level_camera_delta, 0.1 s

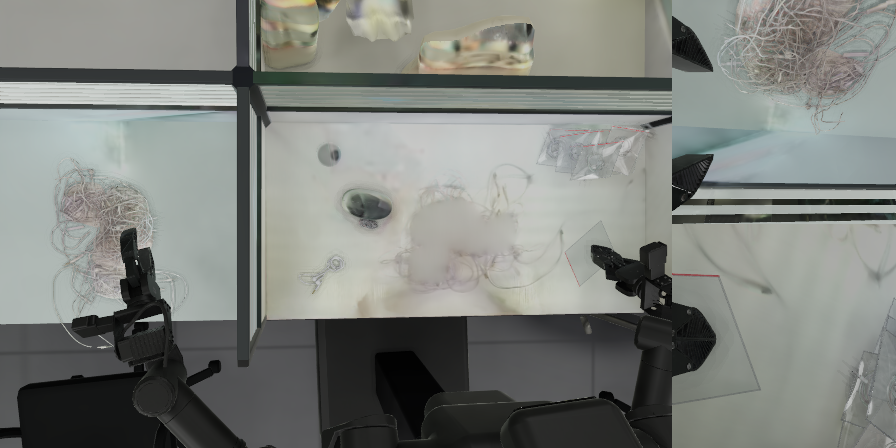R 753 1136 -89, -16 89 42, 94 0 35, 0. L -371 1009 -52, -27 57 78, -8 -82 57, 76. Camera 1162, 6 100 -2, 100 -6 0

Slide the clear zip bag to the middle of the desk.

R501504500500500500500 L496468499486516517510
